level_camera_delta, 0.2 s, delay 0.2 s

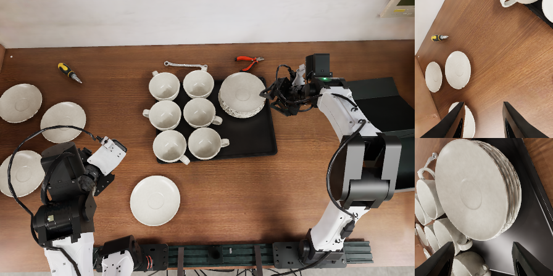R 180 802 428, -57 76 31, 66 65 -38, 52. L -289 679 201, -18 75 64, 67 57 -48, 36. Camera 920, -1 94 35, 100 1 0

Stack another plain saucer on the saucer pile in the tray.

R448496419507491505490 L500500500500500500499
